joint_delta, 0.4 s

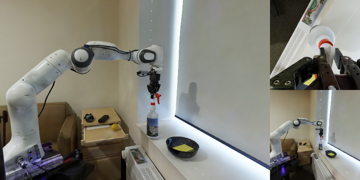R joints -28 46 -22 -51 18 92 59, 587 -465 306, 2 6 -100, 96 -26 1, 21. Camera -380 -805 479, 89 44 -13, 45 -89 1

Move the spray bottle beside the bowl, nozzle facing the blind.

R472503524517472482273479
